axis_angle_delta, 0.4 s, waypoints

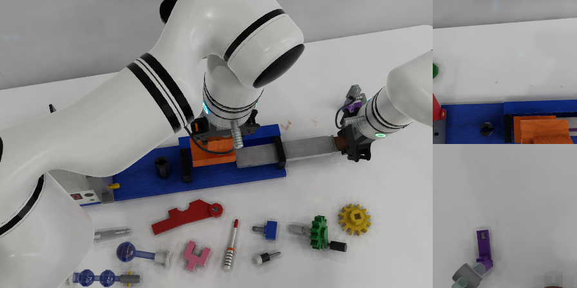R 459 -227 38, 26 0 -97, -97 0 -26, 26. L 426 -1 189, 25 0 -97, 0 -100 0, 44. Camera 110 55 785, 45 -7 -89, -15 -99 0

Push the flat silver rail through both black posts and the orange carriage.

right position: 0.0 0.0 0.0; rotation: 0.22 0.15 -0.97 0.1; gripper: 0.0
left position: 0.0 0.0 -1.3; rotation: -0.04 0.49 0.87 0.2; gripper: 0.0
